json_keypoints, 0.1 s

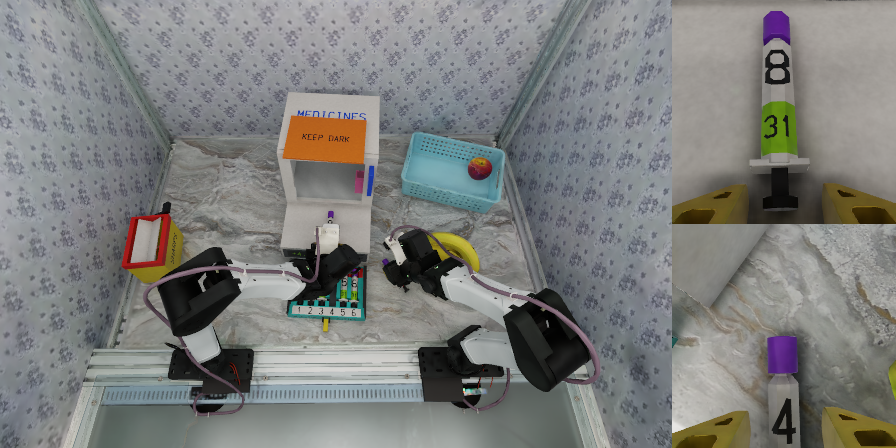R 245 -164 47, 46 27 -84, 51 -86 0, 29. L 288 17 83, 81 -8 -58, -8 -100 2, 29. Camera -161 -1 978, 50 0 -86, -1 -100 0
{"right": {"points": [189.4, -196.6, 147.9, 232.0, -142.7, 46.5, 257.2, -185.1, 46.6]}, "left": {"points": [191.2, 26.3, 152.3, 286.4, -7.7, 83.1, 290.4, 41.5, 82.0]}}

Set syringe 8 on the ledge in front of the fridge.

{"right": {"points": [183.3, -199.5, 127.1, 225.0, -145.3, 25.4, 251.1, -188.1, 25.7]}, "left": {"points": [188.7, 48.6, 190.6, 279.0, 19.1, 114.0, 283.2, 63.3, 114.8]}}
